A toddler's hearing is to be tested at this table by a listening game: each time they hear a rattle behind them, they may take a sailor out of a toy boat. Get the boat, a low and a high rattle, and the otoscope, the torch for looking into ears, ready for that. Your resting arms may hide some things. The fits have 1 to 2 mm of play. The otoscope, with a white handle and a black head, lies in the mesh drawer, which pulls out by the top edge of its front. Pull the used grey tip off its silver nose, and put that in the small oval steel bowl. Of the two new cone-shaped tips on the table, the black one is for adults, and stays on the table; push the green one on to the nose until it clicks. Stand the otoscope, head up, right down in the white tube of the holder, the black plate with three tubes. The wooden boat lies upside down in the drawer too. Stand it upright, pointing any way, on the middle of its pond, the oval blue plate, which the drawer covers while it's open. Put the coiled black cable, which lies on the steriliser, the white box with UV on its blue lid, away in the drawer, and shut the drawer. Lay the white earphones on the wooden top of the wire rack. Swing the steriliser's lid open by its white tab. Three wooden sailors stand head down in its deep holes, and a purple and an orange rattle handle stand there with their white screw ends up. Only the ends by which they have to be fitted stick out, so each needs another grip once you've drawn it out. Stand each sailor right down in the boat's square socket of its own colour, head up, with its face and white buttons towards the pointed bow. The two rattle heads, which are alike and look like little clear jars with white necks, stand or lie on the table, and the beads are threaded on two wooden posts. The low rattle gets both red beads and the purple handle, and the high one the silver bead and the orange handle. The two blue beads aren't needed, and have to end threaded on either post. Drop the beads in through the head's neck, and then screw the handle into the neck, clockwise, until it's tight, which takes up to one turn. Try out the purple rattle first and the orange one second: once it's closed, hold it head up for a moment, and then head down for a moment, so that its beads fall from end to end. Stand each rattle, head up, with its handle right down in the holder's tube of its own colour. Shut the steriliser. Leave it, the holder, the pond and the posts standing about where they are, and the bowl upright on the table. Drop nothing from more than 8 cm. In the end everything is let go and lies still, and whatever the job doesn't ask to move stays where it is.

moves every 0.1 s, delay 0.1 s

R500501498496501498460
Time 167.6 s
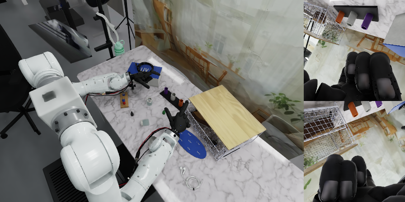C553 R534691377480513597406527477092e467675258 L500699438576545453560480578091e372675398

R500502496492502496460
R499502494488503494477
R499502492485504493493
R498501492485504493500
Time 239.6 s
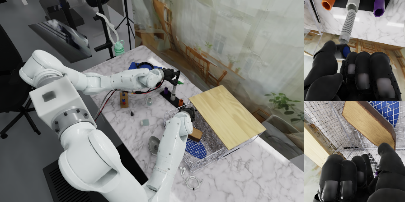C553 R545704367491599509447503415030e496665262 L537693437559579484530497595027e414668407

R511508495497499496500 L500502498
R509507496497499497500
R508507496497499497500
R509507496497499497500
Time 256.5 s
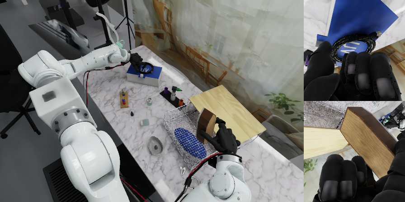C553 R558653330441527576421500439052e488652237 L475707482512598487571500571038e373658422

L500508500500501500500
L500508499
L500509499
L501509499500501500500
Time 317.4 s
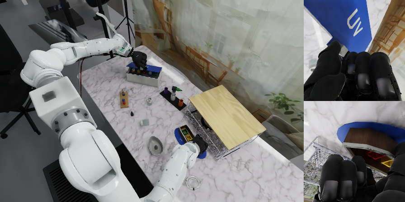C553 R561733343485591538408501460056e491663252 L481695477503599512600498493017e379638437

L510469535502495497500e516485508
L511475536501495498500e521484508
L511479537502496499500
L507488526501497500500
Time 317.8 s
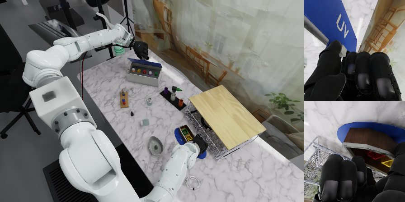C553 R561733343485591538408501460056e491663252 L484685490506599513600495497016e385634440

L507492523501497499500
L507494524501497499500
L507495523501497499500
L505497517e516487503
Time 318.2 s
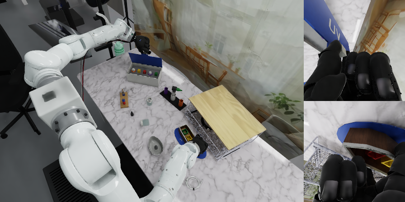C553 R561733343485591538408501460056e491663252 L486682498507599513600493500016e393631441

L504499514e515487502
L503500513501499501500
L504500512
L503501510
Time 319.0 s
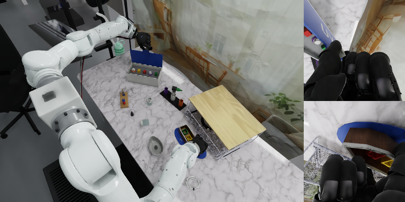C553 R561733343485591538408501460056e491663252 L488681506508599514600492503016e403626441

L502501505
L501501502
hold
L501501500500500501495
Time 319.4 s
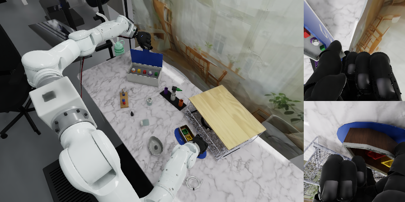C553 R561733343485591538408501460056e491663252 L488681507507599514600492503016e406625441

L501501500500500500495
L501501500501500500495
L501501500501500500495
L501501500500500500495
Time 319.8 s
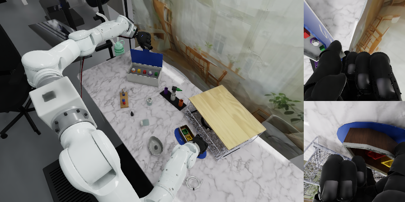C553 R561733343485591538408501460056e491663252 L488681507507599514600492503016e406625441

L501501500500500500508
hold
hold
hold
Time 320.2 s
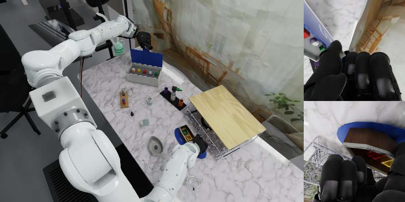C553 R561733343485591538408501460056e491663252 L489681507507599514600492503015e406625441

R500500500500500500522 L500501499500500501523
R500500500500500500522 L500501499500500501523
R500500500500500500517 L501500499499500500510
hold
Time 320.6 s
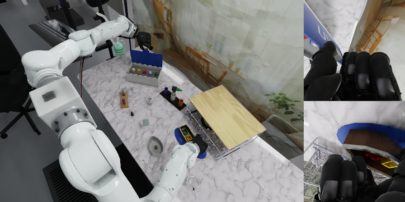C553 R561733343485591537408501460070e491663252 L488681507507599514600493503030e406625441

hold
hold
hold
L501487503
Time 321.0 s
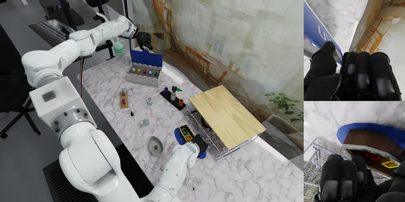C553 R561733343485591537408501460072e491663252 L489682507507599514600493503031e407625441

L501475506
R500486500 L503472507498495497500
R500474500 L504475505496491495500
R497472494503502500500 L501484502493488494500
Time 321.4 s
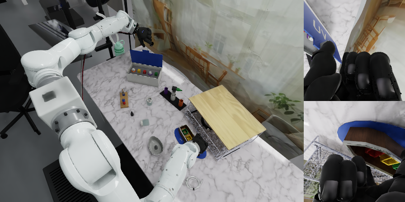C553 R561728343485591538408501460072e491662249 L490671509509599511599489510031e405624441

R492476488506505501500 L500491500492486494500
R485490477509508502500 L500498494491486494500
R481501471513510502500 L501502490491486493500e471514500
R485508477507507503500 L499504493495492496500e479505501
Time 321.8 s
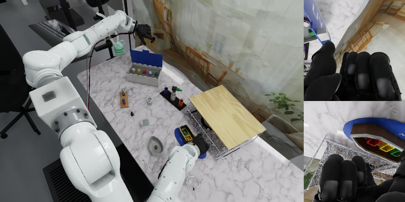C553 R557721336488584552405505470072e486658242 L493668506520598500593481532031e397629441

R485507476507507503500 L496510491495493499500
R483502474512510502500 L500510486492488496500
R485507477507507503500 L499509489494492497500
R484507478508507503500 L498510488494492497500
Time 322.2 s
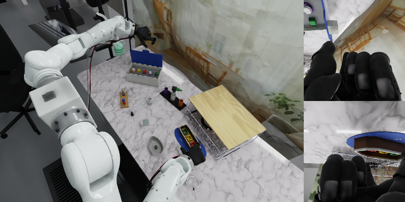C553 R551724327491578562402504481072e475656234 L493671501524597495588480543031e389632440

R483502474512510502500 L500509486492488495500
R484507477507508503500 L498510488494493498500
R485506477508508503500 L499510488494492497500
R483503474512510503500 L501508487491487495500
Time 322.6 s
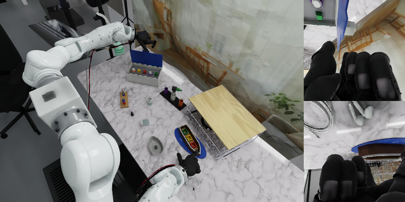C553 R546723320497567575400504493072e464655231 L494672497533594490579479558031e383636439

R485507478507507503500 L499509488494493498500
R489506482505505502500 L499509487494492497500
R490503483508506502500 L500508486491487494500
R491505486504505502500 L501515479490487495500
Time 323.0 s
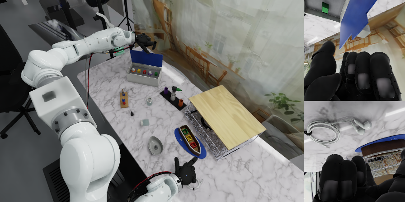C553 R541724312503557582400501502072e456654230 L496675491542589484567481571031e379639437

R496504493 L502516480490486496500
L504520481490486496500
L507524480490486497500
L509530484492486500500
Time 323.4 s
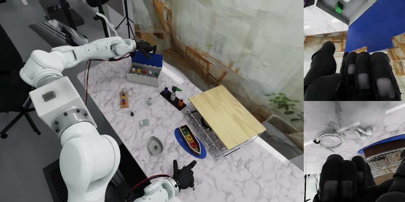C553 R540725310504557582400500504072e453653229 L498682484551584483549488586031e379645434

L511533488493486502500
L508528492495490503500
L507529497497493505500
L507529503499493506500
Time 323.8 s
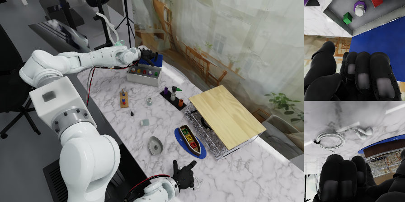C553 R540725310504557582400500504072e453653229 L501694481551585485535495593031e385651431

L508527502499494506500
L507522502499496505500
L503512502500497503500
L502510503500498503500
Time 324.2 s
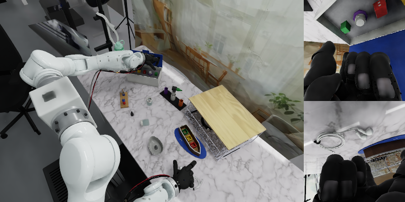C553 R540725310504557582400500504072e453653229 L504702481546588487530498595031e392653429

L502511504500498504500
L502511503500498503500
L502509503500499502500
L501508503500499503500
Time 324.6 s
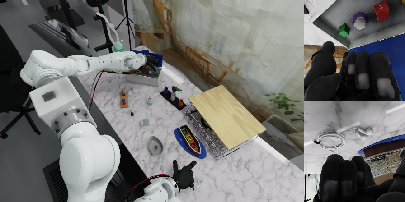C553 R540725310504557582400500504072e453653229 L505706482543590488528500596031e395654429

L502507503501498503500
L502507503
L501508502500499502500
L500505502
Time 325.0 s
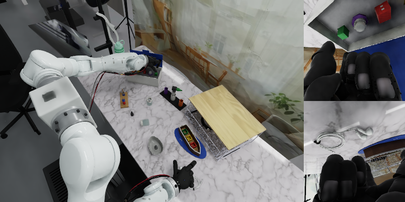C553 R540725310504557582400500504072e453653229 L506708483540591489527500596031e398654428

hold
hold
L499501501
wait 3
R500503500500499500475
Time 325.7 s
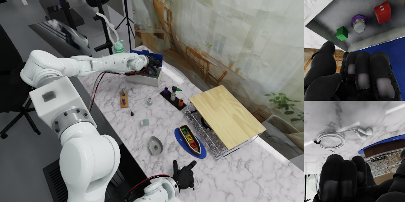C553 R540725310504557582400500504072e453653229 L506709483540591489526500596031e398654428

R500506500500499500475
R500507501500499500491
R500507502
R500507501501499500500
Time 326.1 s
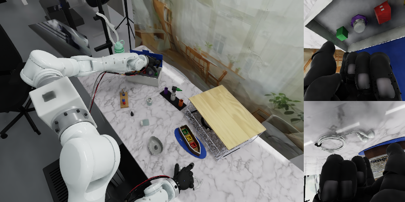C553 R540728310503557582400500503048e454654230 L506709483540591489526500596031e398654428

R500507501501498501500
R501507501
R501507501
R500508501500499500500
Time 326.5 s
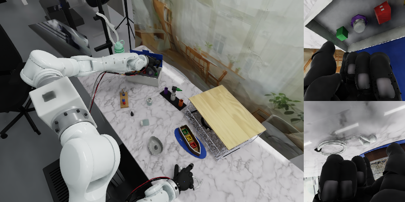C553 R540731309501557582400499502048e455655231 L506709483540591489526500596031e398654428

R500505502
R501505502
R501506502
R500507501
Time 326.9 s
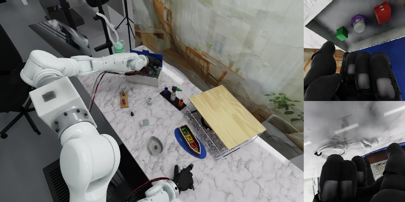C553 R540733310501557582400500501048e455657232 L506709483540591489526500596031e398654428

R500507501
R500507502
R500507502
R500505502
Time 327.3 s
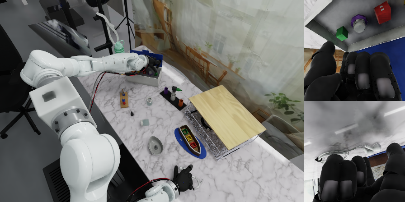C553 R540736309501557582400500501048e456658233 L506709483540591489526500596031e398654428

R500504502
R500505502
R500506502
R501506501
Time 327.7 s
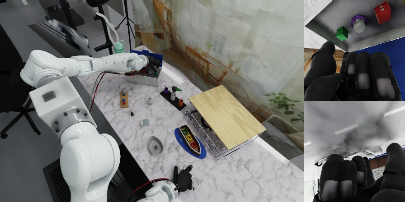C553 R540738309501557582400500501048e456659234 L506709483540591489526500596031e398654428

R501506502
R500506502
R500500500
R500500500500500500500
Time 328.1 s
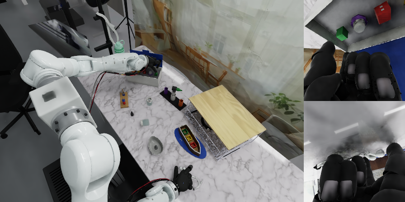C553 R541739310501556583400500501048e456660235 L506709483540591489526500596031e398654428

hold
hold
hold
hold
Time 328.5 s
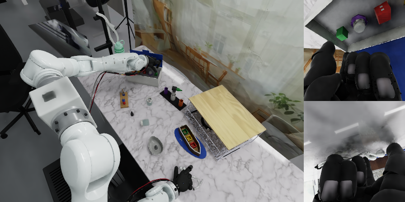C553 R541739310502556583400501501048e456660235 L506709483540591489526500596031e398654428

R500500501500500500466
R500500501500500500466
R498503498499500501487
R498504497499500501493
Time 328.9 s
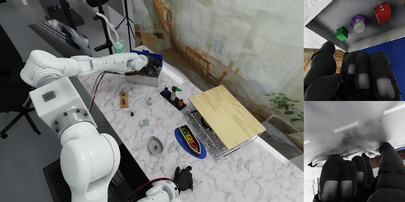C553 R541738311502555583400502501025e456660235 L506709483540591489526500596031e398654428

R498504497499500501493
R498504497499500501493
R498504497
R498504497
R498498497
R498493497499500501504
R498485498
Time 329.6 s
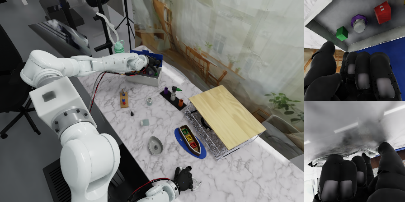C553 R540737310501556583400500501024e456659234 L506709483540591489526500596031e398654428

R501478500
R501485500
R501494499
hold
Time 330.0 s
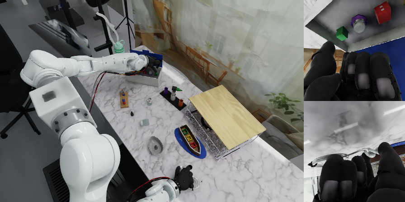C553 R540732310501556583400501501024e455657232 L506709483540591489526500596031e399654428

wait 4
L500509499
L500516499
L499516498
L499513498
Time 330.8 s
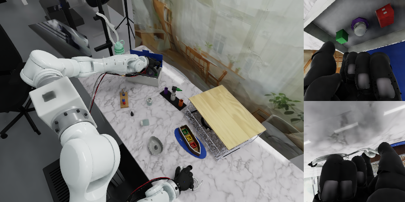C553 R541732310501556583400501501024e455656232 L506712483540591489526500596031e399655427

L500511499
L500511499
L500507499
L500507499
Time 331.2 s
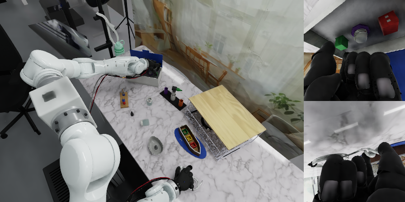C553 R541732310501556583400501501023e455656232 L506717483539591489526500597031e401656426

L500507500
L499509499
L499509499
L500506499
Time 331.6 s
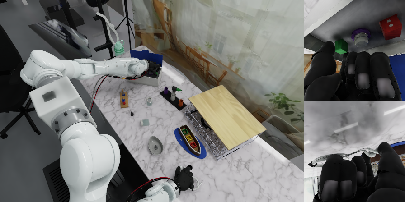C553 R541732310501556583400501501023e455656232 L506719483540591489526500597031e401657425

L500503500
hold
hold
hold
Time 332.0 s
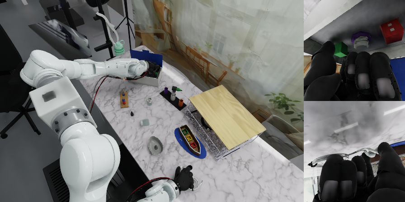C553 R541732310501556583400501501023e456656231 L506720483540591489526500596031e402657425

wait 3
R503488507500497498500
R507475514500495496500
R512461522500492493500
R514455526500490492500
R516451528501489492500
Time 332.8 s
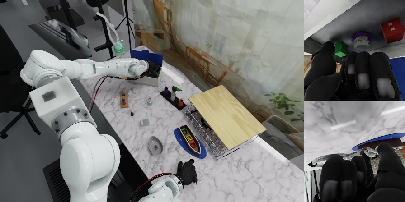C553 R543721316498556583400506493023e458654230 L506720483540591489526500596031e402657425

R516450529501489492500
R519452531501491492500
R521454534501493493500
R524459538501496496500
